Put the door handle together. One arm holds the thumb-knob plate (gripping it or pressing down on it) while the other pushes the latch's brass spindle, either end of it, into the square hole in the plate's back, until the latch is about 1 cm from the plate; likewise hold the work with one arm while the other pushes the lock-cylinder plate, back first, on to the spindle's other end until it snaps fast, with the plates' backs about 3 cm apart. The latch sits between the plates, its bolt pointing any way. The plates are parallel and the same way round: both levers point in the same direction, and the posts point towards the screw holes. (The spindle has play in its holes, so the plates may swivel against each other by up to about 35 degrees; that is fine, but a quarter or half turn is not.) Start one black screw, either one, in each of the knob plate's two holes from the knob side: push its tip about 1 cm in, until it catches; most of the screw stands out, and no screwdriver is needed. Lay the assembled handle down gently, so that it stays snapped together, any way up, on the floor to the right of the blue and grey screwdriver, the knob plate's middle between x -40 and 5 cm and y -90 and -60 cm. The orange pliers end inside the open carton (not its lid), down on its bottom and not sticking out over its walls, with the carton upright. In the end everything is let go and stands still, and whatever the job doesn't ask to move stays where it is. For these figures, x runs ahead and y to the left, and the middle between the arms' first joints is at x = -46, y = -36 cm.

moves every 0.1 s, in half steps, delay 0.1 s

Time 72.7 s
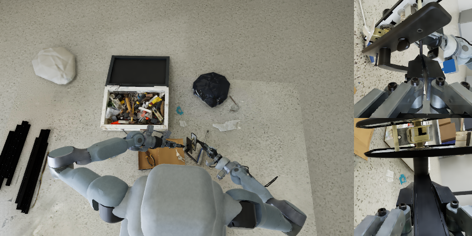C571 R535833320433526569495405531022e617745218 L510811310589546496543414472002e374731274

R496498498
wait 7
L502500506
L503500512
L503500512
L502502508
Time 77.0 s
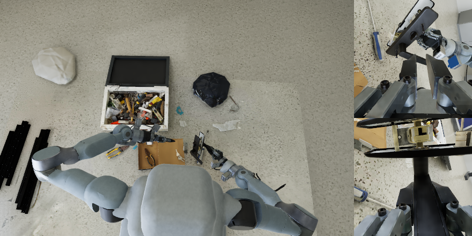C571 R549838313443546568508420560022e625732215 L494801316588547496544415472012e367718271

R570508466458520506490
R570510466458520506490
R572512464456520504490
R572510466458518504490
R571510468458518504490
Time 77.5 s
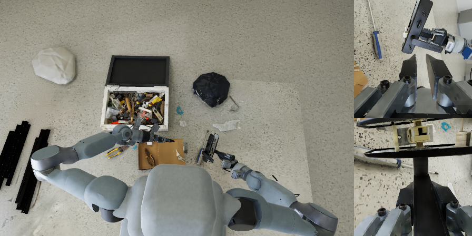C571 R568842303452568555527451583022e632716218 L494801315588546496544414472012e367716272

R573512468458520504490 Le501490510
R576510468458520504490 Le501488512
R578512468456520504490
R585514472456520502490
R581516478462518502490
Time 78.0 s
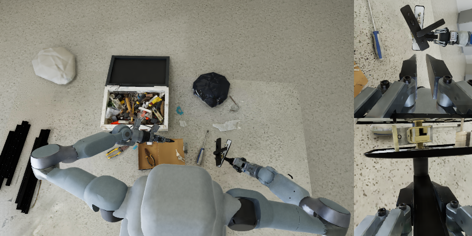C571 R585846292457584531546491588022e635708222 L494801315588546496544414472012e367715273

R579520480464518502490
R558542489476514501490
R534560502490508501490
R514560505e477578481
R512554503e477566487 Le501490510
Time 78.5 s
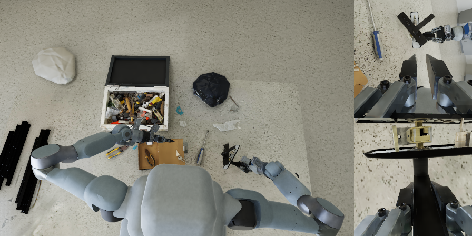C571 R595858288458589519554508584022e633715221 L494801315588546496544414472012e367715273

R510536505 Le501490510
R510522505
R510510503
R508502500
R508498500
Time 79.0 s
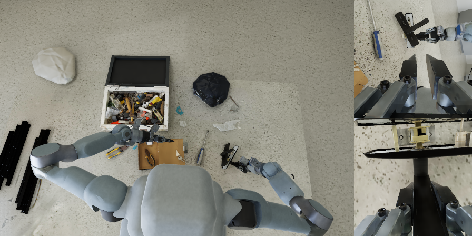C571 R596863289458588520555507583022e630724220 L494801315588546496544414472012e367714274

R506498498
R506498498
R506498498
R506498498
R506498498
R506504498
R504512500
R502512502
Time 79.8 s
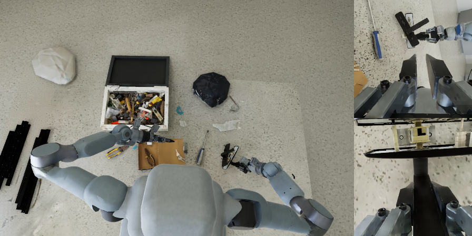C571 R597864289458589519554507584022e630724220 L494801315588546496544414472012e367714274

R500512500
R502514500
R502512500
R500510502
R502512502
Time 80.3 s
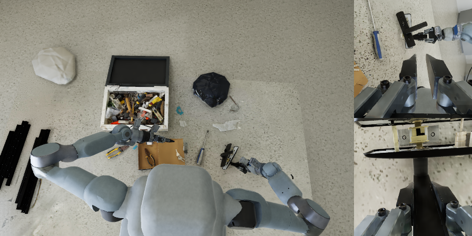C571 R597867289458589519554507584022e629727220 L494801315588546496544414472012e367714274

R500512500
R500510500
R500508500
R500508500
R500510500
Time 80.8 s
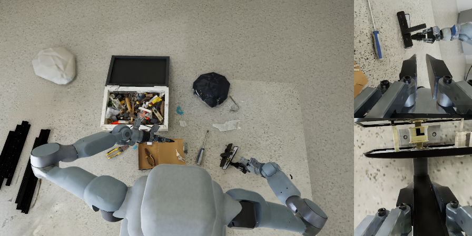C571 R597869289458589520555507584022e628729220 L494801315588546496544414472012e367714274

R500512500
R498512500
R500500500
R500500500
hold
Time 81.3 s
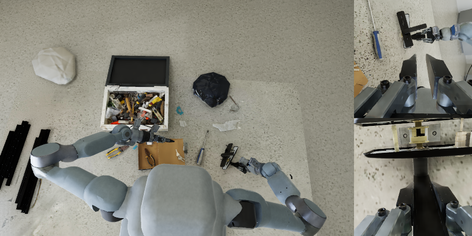C571 R597869289458588520554507584022e627730220 L494801315588546496544414472012e367714274

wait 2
R500502498500500500523
R500502498500500500523
R500502498500500500519
R500502496500500500506
R500502496
R500504494
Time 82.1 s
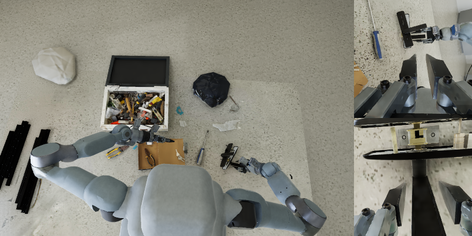C571 R597869289458588520554507584043e628729220 L494801315588546496544414472012e367714274

R500502496
R500502496
R502502496
R506488494
R510474494
R518450491
R519434489
R525418485
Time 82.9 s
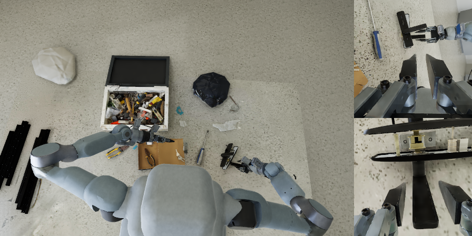C571 R600859289457588521555507583043e631719221 L494801315588546496544414472012e367714274

R525408483
R521416483
R517430483
R511448481
R511460483
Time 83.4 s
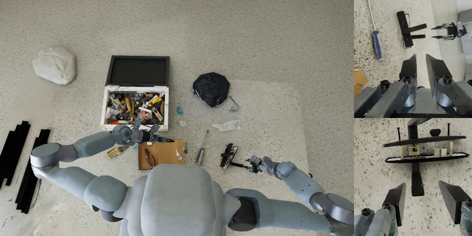C571 R606839288458588522555506583043e637695227 L494801315588546496544414472012e367714274

R505476482
R505486484
R503496488
R503502490
R501504490
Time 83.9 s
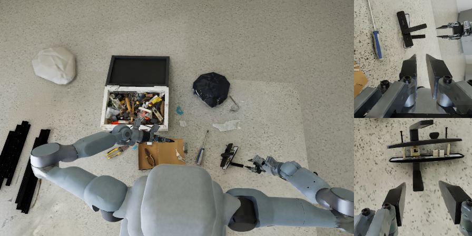C571 R606835287458588521554506584043e637687232 L494801315588546496544414472012e367714274

R501504490
R502502492
R502502492
R502502492
R502504492
R502504492
R502502492
R502502492
R502504492
R504504492
R504504492
R502504492
R502504492
R502504492
R504504492
R504504492
R502502494
R502502494
R502502494
R502504494
R504504494
R502502494
R502502496
R502502496
hold
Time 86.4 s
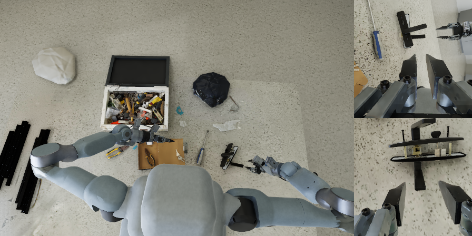C571 R606835286457588520554507584043e637687232 L494801315588546496544414472012e367714274

hold
hold
hold
hold
hold
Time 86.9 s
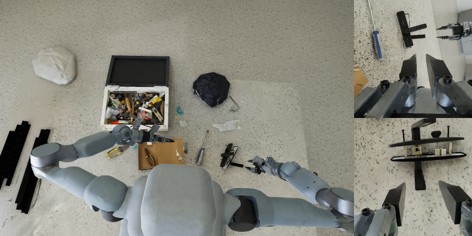C571 R606835286457588520554507584043e637687232 L494801315588546496544414472012e367714274

hold
hold
hold
hold
hold
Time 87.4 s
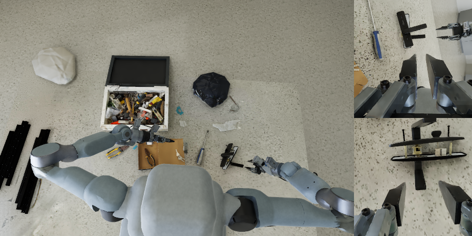C571 R606835286457588520554507584043e637687232 L494801315588546496544414472012e367714274

done
